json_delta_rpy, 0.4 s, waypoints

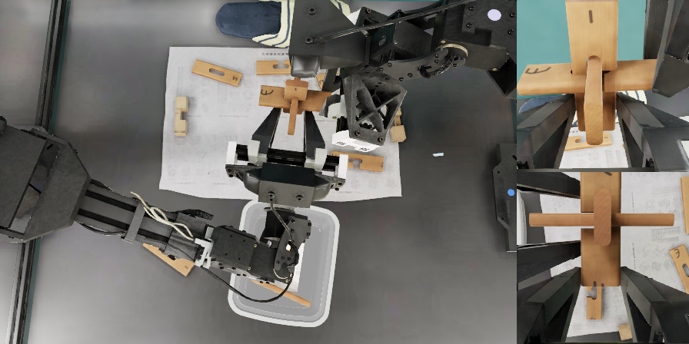R 78 -55 246, 5 41 -91, 100 -10 1, 27. L 74 -13 214, 99 -10 -3, -10 -100 -1, 27. Camera -141 14 790, 22 3 -98, 3 -100 -2

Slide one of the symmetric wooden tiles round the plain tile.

{"right": {"position": {"x": 0.4, "y": -0.3, "z": 0.0}, "rotation": {"roll": -0.3, "pitch": 0.2, "yaw": 0.1}, "grip": 0.00}, "left": {"position": {"x": -2.8, "y": -0.2, "z": -1.0}, "rotation": {"roll": 0.1, "pitch": -0.1, "yaw": 0.0}, "grip": 0.00}}
